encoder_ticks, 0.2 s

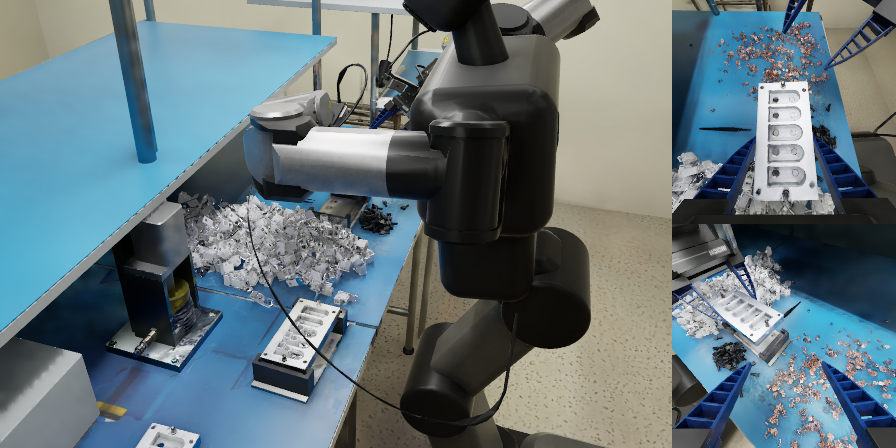R joints 77 -77 -45 -114 24 -37 -5, 259 -414 139, 62 44 -65, 58 -82 -1, 101. L joints -93 19 -79 -79 -81 -43 -72, 313 -247 122, -9 -65 -76, -100 6 7, 79. Camera -49 917 755, 26 -81 -54, -95 -30 0
2926,1168,1533,746,2320,1630,1994,101,991,2262,1150,1149,1126,1557,1227,79

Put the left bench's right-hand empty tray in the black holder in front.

2926,1168,1533,746,2320,1630,1994,102,1020,2246,1134,1172,1114,1576,1248,38
